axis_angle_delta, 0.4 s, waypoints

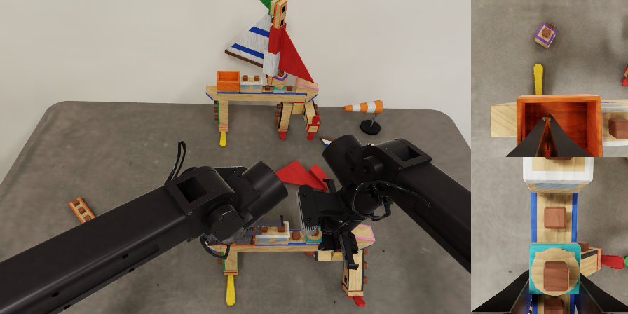R 279 -158 154, -1 21 -98, 100 2 -1, 31. L 274 13 190, 38 -7 -92, 2 -100 8, 0. Camera 6 11 716, 65 0 -76, 2 -100 1

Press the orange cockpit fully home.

right position: 0.2 -0.1 -0.1; rotation: -0.63 0.62 0.46 1.2; gripper: 0.0
left position: -0.4 0.0 -1.1; rotation: 0.40 0.92 -0.01 1.7
